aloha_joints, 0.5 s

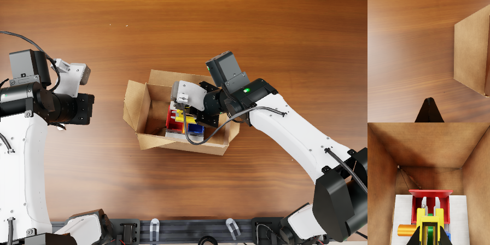R joints 30 97 69 -34 -29 -45, 300 23 136, 9 63 -77, 99 -15 0, 13. L joints 12 78 73 -69 17 17, 284 259 202, 31 -25 -92, -17 -97 20, 0. Camera 29 37 896, 30 -1 -95, -1 -100 0
[0.218, 1.363, 1.273, -1.203, 0.303, 0.294, 0.00, 0.528, 1.685, 1.198, -0.599, -0.508, -0.778, 0.14]

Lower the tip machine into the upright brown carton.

[0.218, 1.363, 1.273, -1.203, 0.303, 0.294, 0.00, 0.521, 1.699, 1.163, -0.566, -0.508, -0.787, 0.00]
